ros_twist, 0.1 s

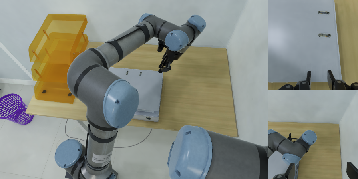R 370 -224 708, 45 2 -89, 2 -100 -2, 88. L 476 -50 170, -9 44 -89, 99 -4 -12, 31. Camera -137 -51 979, 50 14 -85, 11 -99 -9

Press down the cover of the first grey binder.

right_twist: {linear: {x: 0.000, y: 0.000, z: 0.000}, angular: {x: 0.00, y: 0.00, z: 0.00}}
right_gripper: {position: 0.088}
left_twist: {linear: {x: -0.038, y: 0.041, z: 0.005}, angular: {x: -0.04, y: -0.04, z: 0.00}}
left_gripper: {position: 0.032}
